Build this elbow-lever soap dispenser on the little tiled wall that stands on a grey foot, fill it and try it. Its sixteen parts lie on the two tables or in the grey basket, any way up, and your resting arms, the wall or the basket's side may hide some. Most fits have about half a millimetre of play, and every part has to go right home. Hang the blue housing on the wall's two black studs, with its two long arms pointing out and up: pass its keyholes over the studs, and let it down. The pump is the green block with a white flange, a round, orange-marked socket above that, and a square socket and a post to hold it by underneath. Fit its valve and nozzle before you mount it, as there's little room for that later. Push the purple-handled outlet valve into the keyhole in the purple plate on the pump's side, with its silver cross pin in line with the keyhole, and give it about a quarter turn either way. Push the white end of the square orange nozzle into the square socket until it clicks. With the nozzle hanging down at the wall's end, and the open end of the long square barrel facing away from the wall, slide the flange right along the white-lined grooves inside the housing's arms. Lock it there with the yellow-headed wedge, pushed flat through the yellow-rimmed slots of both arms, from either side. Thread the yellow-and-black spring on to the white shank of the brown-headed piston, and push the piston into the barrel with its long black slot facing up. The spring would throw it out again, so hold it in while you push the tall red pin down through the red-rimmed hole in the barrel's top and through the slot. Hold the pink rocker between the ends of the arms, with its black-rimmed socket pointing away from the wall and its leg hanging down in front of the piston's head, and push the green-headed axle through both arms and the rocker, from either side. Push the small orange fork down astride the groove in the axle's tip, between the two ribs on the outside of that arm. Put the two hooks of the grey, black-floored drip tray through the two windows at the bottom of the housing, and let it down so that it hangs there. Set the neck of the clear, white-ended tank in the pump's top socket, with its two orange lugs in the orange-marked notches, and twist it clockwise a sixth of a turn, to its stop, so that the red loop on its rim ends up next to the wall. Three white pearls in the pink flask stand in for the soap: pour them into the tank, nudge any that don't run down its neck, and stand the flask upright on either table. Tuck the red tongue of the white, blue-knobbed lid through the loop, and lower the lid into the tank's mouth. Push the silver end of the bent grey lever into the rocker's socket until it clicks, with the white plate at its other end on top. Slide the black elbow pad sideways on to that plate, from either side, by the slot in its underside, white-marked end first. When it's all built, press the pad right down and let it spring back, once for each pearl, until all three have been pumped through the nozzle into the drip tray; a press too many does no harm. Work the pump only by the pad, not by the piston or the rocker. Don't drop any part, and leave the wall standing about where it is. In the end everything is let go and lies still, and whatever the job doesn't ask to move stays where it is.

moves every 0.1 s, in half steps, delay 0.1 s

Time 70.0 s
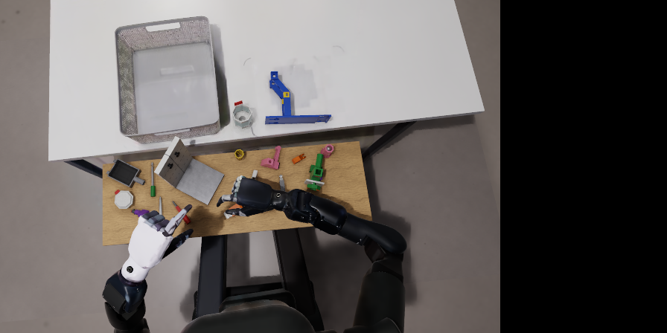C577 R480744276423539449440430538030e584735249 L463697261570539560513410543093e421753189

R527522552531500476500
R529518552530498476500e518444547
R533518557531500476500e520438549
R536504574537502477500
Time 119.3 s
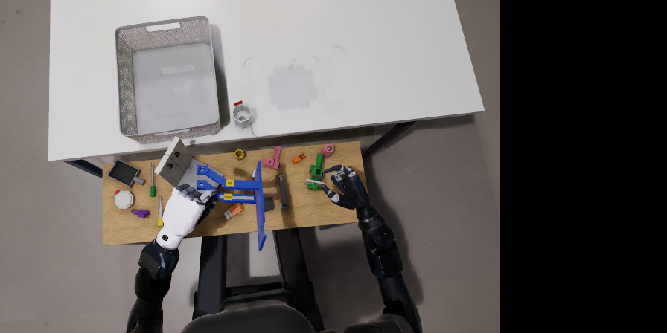C577 R546722289419441503522475594030e594746200 L477707278569538562512410541007e428754197

R561500512505506478500
R557502508503506476500
R570496507503508474500
R572494506503508476500e531478498
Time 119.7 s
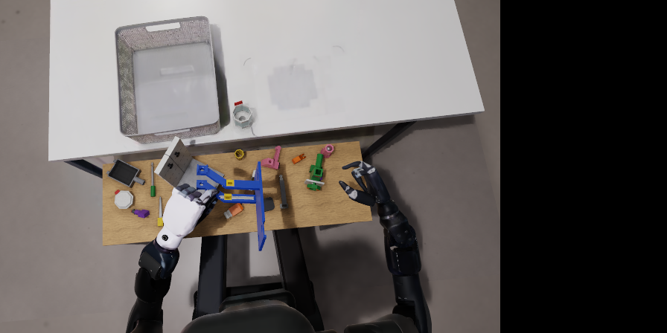C577 R557722291413451506523470592030e598743200 L477707278569538562512410541007e428754197

R546498502502504484500e508494499
R532502500499502490500
R530502500497502490500
R536496501499504490500
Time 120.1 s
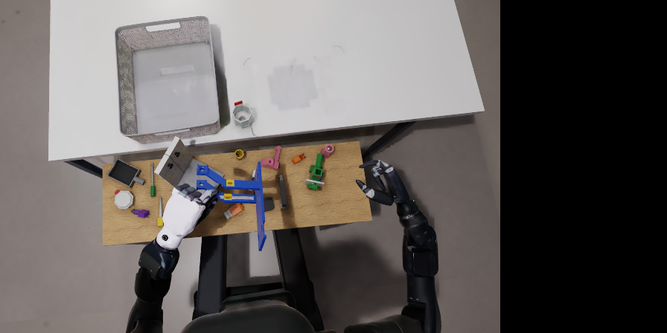C577 R567721292408462508523466591030e602740200 L477707278569538562512410541007e428754197

R530494500501504492500e500500500
R524496499501504494500e492506501
R514500500498502498500
R510502499499500496500
